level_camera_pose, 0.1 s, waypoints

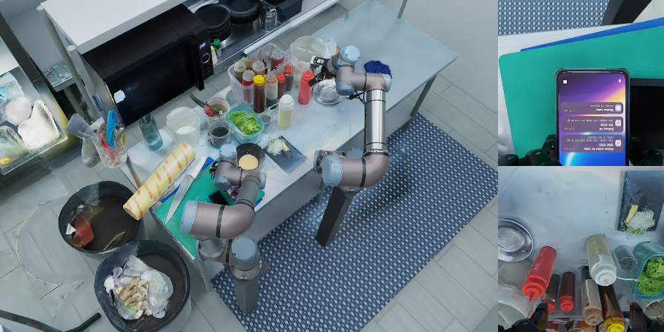R 314 1495 1377, -33 88 36, -76 -2 -65, 88. L -100 1822 982, 0 100 0, -83 0 -56, 77. Camera 1904, 0 86 51, 100 0 0
R578874594467588536424498435088 L475956495500600500417500444077

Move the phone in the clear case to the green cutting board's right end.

L478960501500600500417500444036
